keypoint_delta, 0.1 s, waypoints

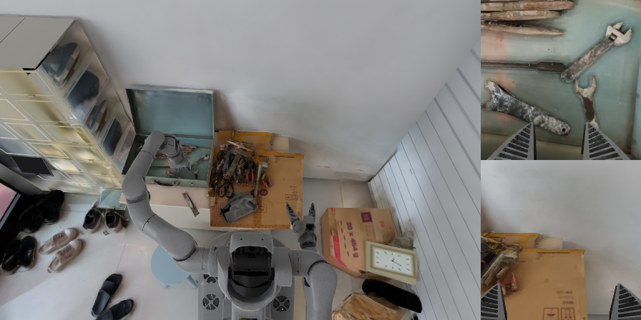R 300 1236 526, 2 34 94, 100 1 -3, 119. L -327 1299 769, 2 99 16, 100 -3 7, 52. Camera 1411, 0 84 54, 100 0 0

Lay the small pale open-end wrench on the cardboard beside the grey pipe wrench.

L553539532497504489491500463
